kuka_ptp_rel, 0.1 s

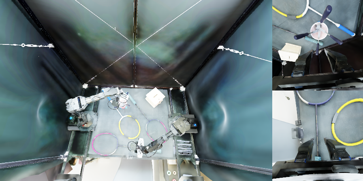R joints 36 22 14 -43 35 75, -230 -25 48, 7 54 -84, 99 -11 1, 34. L joints 24 4 -1 7 78 136, 199 100 231, 16 -8 -98, 41 91 -1, 39. Camera -234 -14 1242, 45 -1 -89, 2 -100 2

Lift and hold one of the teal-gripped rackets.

R: GRIP(32.4)
L: PTP_REL {A1 1.50, A2 1.16, A3 -0.59, A4 -0.96, A5 -0.22, A6 5.94}
L: GRIP(38.2)
